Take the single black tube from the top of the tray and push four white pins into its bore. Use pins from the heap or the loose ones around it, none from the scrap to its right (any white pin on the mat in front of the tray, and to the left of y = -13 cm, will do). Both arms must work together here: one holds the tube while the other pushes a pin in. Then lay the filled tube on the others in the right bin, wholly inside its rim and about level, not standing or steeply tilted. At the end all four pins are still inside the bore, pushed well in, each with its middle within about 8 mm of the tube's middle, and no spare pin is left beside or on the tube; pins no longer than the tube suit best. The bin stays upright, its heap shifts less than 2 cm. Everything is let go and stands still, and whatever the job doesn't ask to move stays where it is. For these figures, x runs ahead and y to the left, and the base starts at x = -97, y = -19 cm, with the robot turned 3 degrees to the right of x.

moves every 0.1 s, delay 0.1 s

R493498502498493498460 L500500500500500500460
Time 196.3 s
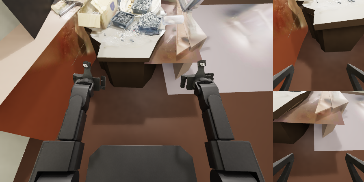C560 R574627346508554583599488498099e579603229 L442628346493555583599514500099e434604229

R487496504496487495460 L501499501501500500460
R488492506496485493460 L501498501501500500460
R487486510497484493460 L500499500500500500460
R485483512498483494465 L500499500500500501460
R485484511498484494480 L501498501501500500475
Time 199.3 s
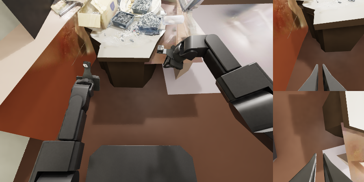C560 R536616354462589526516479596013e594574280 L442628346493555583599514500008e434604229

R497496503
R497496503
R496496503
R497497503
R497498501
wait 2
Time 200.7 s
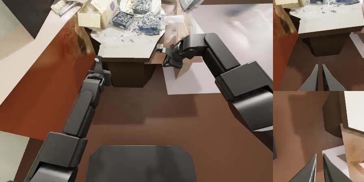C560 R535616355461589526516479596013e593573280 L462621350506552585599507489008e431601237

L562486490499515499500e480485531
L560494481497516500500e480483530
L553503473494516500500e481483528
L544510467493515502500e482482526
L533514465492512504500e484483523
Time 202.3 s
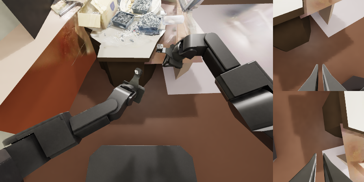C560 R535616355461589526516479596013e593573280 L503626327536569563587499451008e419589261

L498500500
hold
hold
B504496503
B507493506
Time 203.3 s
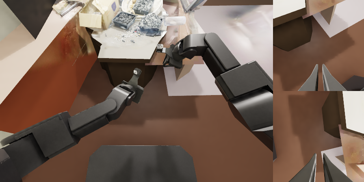C560 R533617357461589525514479597013e592575283 L501628328535569564588500452008e418590261

B516487510
B516486510
B516486511
B516486511
B516486511
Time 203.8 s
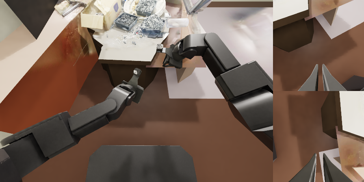C560 R536620357461589526516479596013e594578282 L503631329536569563587500451008e419593264

B516487511
B516487511
B516487511
B516487511
B516487511
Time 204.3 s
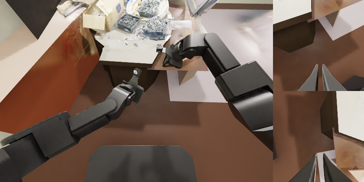C560 R534620357461589525515479597013e593578283 L502631329535569563587500451008e418593263

B516487511
B516486510
B516486510
B516486511
B516486511
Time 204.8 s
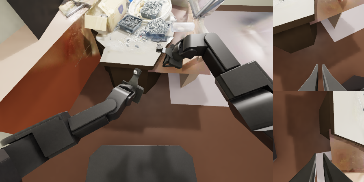C559 R541617359462589526517479596013e599575284 L509628331536569563587500450008e424590266

B516487511
B516487511
B516487511
B516487511
B516486510
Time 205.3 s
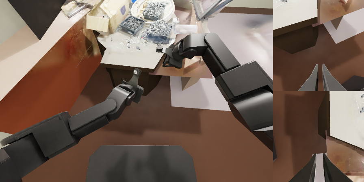C560 R541620358462589526516479596013e599578283 L508631330536569563587500450008e423593265

B516486510
B516486510
B516486511
B516487511
B516487511
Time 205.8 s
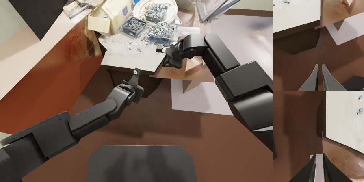C560 R540617358461589525514479597013e600575285 L508627330535569564588500452008e425590263

B516487511
B515486511
B515486511
B515486511
B516486511
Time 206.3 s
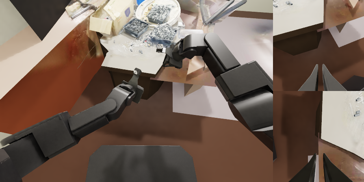C560 R538621359461589525515479597013e597579285 L506632331535569563587500451008e422594265

B516487511
B516487510
B516487510
B516486510
B516486511
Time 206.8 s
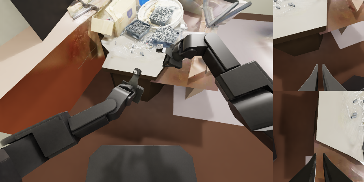C559 R531615361461589526516479597013e589573287 L498626333536569563587500451008e414588267

B516486511
B516486511
B516486511
B516487511
B516487511
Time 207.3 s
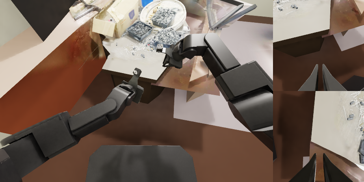C560 R535621357461589526516479596013e592579282 L502631329536569563587500450008e417594263

B516487511
B515486511
B515486511
B515486510
B516486510
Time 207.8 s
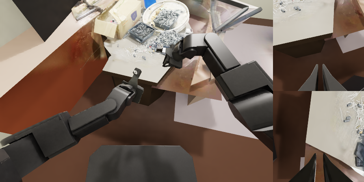C560 R534618360461589526515479597013e593576286 L502629332536569563587500451008e418591266

B516487511
B516487511
B516486511
B516486511
B516486511
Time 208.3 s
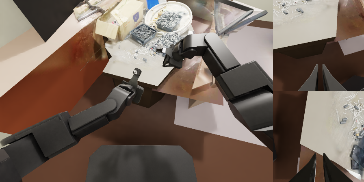C560 R535620358461589525515479597013e594578284 L503630330535569563587500452008e419593263

B516486511
B516486511
B516486511
B515486511
B515487511
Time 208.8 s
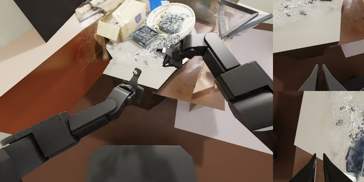C561 R533620359461589525515479597013e592578285 L500631331535569563588500452008e417593264

B515487511
B516487510
B516486510
B516486511
B516486511
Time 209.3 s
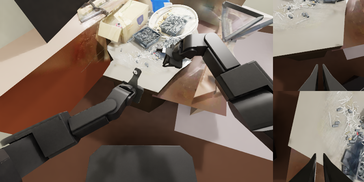C560 R536619358461589525515479597013e595577284 L504629330535569563587500451008e420592264

B516486511
B516486511
B516486511
B515486511
B515486510
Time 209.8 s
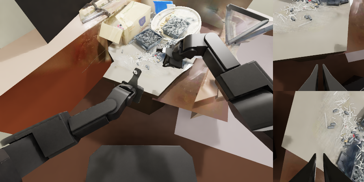C560 R536620359461589525515479597013e595578285 L503631331535569563587500451008e420593265

B515486510
B515486511
B516486511
B516486511
B516487511
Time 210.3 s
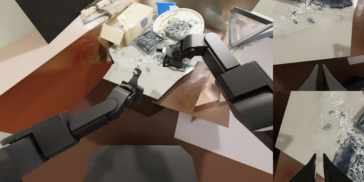C560 R535621358461589526516479596013e593579283 L502632330536569563587500451008e418594264

B516487511
B516487511
B515486511
B515486511
B515486510
